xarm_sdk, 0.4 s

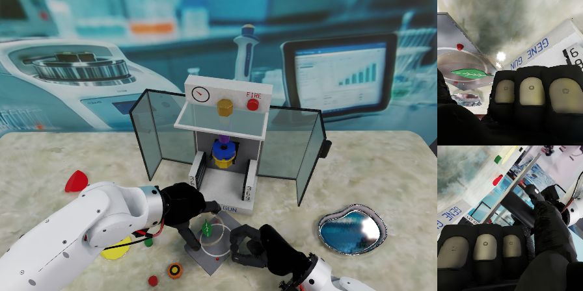R 336 -51 120, -12 99 -1, -99 -12 0, 16, tips -31 -112 210, -32 -150 208, -15 -109 143, -2 -110 132, 8 -111 124. L 406 34 98, -18 -37 -91, 91 -42 -1, 75, tips -52 78 210, -50 179 210, -10 112 139, 3 112 130, 13 114 120. Camera 74 -14 715, 70 0 -72, -1 -100 0
right.set_servo_cartesian([336.1, -51.1, 120.5, -144.2, 89.5, -47.6])
right.set_gripper_position(141)
right.move_thumb(-31.2, -112.0, 210.3)
right.move_index(-31.8, -149.9, 208.0)
right.move_middle(-15.4, -109.2, 142.9)
right.move_ring(-2.3, -109.7, 132.0)
right.move_little(8.5, -111.4, 123.7)
left.set_servo_cartesian([405.7, 33.9, 98.2, -179.3, 24.3, 65.5])
left.set_gripper_position(689)
left.move_thumb(-51.5, 78.3, 210.1)
left.move_index(-49.9, 179.1, 210.1)
left.move_middle(-9.7, 111.6, 139.3)
left.move_ring(2.6, 112.3, 130.2)
left.move_little(12.9, 113.6, 119.6)

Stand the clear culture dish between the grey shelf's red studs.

right.set_servo_cartesian([336.0, -51.1, 120.4, -139.6, 89.6, -43.1])
right.set_gripper_position(0)
right.move_thumb(-31.4, -112.2, 210.3)
right.move_index(-31.9, -150.1, 208.0)
left.set_servo_cartesian([405.0, 27.6, 101.4, -179.7, 24.6, 65.0])
left.set_gripper_position(566)
left.move_index(-50.1, 179.2, 210.1)
